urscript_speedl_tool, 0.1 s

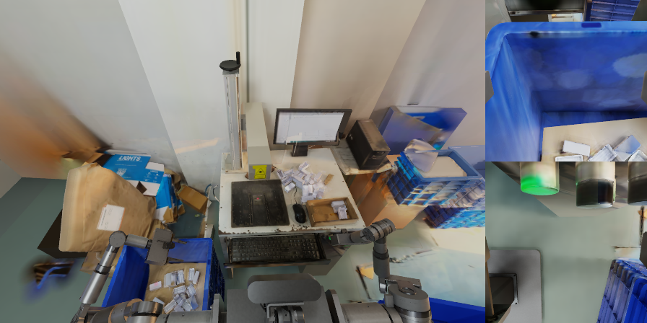R 479 1105 464, -2 96 29, 100 1 3, 80. L -326 1061 407, 81 58 1, 1 0 -100, 80. Camera 1084, -2 72 69, 100 3 0

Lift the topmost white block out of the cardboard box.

speedl(in_tool([0.056, 0.030, -0.175, -0.11, -0.02, 0.06]), a=5) # right
rq_move(0) # right
speedl(in_tool([0.000, 0.000, 0.000, 0.00, 0.00, 0.00]), a=5) # left
rq_move(1) # left
